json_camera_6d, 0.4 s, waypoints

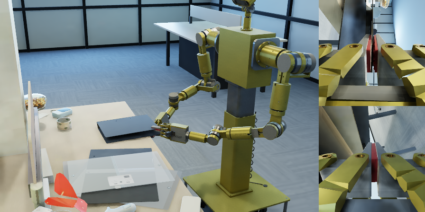R -40 172 2176, -39 48 -79, 26 88 41, 0. L -28 124 2097, -89 -15 44, 0 -94 -34, 3. Base. Camera 872, 0 -94 -34
{"right": {"position": [-0.040, 0.172, 2.176], "rotation": [-0.885, 0.047, 0.463, 0.259, 0.876, 0.407], "gripper": 0.000}, "left": {"position": [-0.028, 0.124, 2.097], "rotation": [-0.463, 0.306, -0.832, -0.005, -0.939, -0.343], "gripper": 0.003}, "base": [0.000, 0.000, 0.000]}

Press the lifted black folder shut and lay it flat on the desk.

{"right": {"position": [-0.029, 0.162, 2.196], "rotation": [-0.885, 0.047, 0.463, 0.259, 0.877, 0.406], "gripper": 0.000}, "left": {"position": [-0.005, 0.127, 2.087], "rotation": [-0.464, 0.309, -0.830, 0.000, -0.937, -0.349], "gripper": 0.017}, "base": [0.000, 0.000, 0.000]}
